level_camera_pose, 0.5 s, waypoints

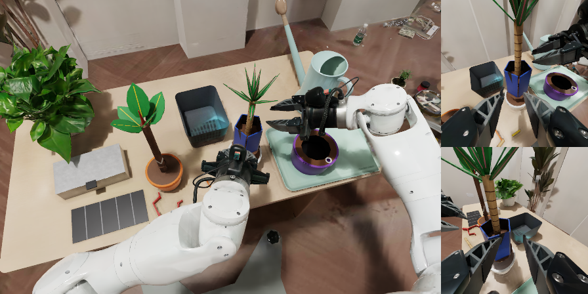R 145 588 426, -87 43 25, 28 0 96, 39. L 46 591 315, 19 54 82, 98 0 -22, 34. Camera 817, 0 87 49, 100 0 0
R536647356413543525528500596039 L511648329519554582598500478034

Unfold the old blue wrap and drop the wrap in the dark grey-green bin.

R534646356412543520522500598040 L514646330520553582597500477034
